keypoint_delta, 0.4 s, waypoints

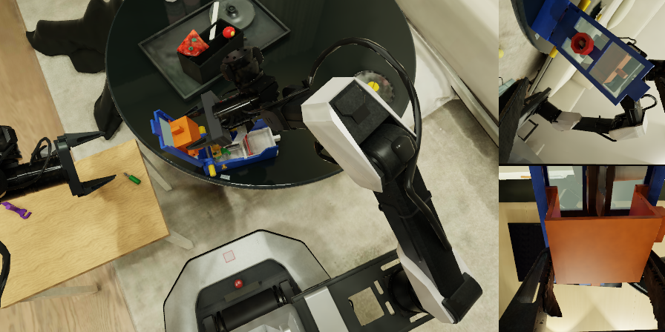R -130 567 281, -91 33 -26, 27 0 -96, 60. L -298 585 230, 81 38 45, 4 -79 61, 100. Camera 742, 0 94 34, 100 0 0

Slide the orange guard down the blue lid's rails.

R504512501504500489496501513 L500500500500496503500504497
